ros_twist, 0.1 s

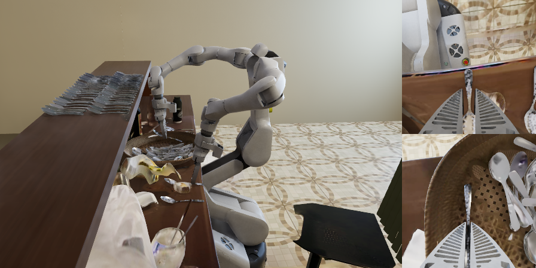R 499 -256 60, -11 1 -99, 15 99 0, 7. L 367 273 29, 25 -5 -97, 16 99 -1, 24. Camera 488 1785 814, -10 -93 -34, -99 10 0

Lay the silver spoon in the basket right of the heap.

right_twist: {linear: {x: 0.001, y: -0.002, z: -0.003}, angular: {x: 0.00, y: 0.00, z: 0.00}}
right_gripper: {position: 0.001}
left_twist: {linear: {x: -0.007, y: -0.002, z: -0.004}, angular: {x: 0.00, y: 0.00, z: 0.00}}
left_gripper: {position: 0.026}
